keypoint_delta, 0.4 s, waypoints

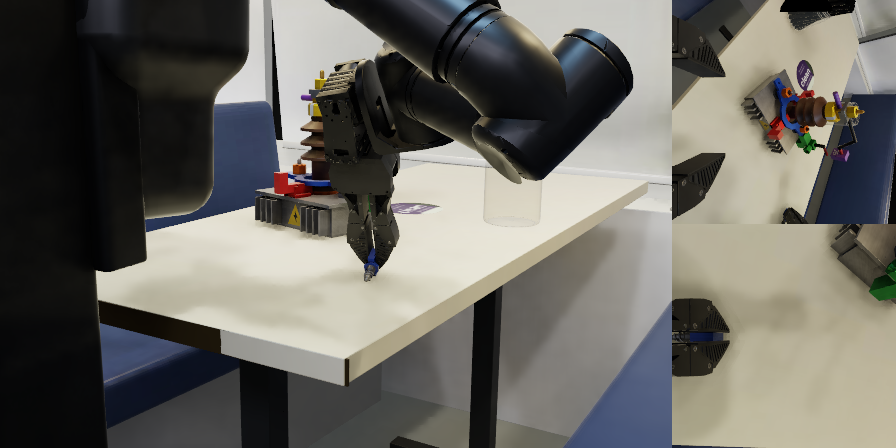R 54 270 1067, 12 91 39, 95 1 -31, 9. L -311 95 1374, 79 61 6, 7 0 -100, 84. Camera 297, 0 21 98, 100 0 0

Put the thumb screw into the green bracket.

R492478515505490517489488529 L501499499500502497498503506
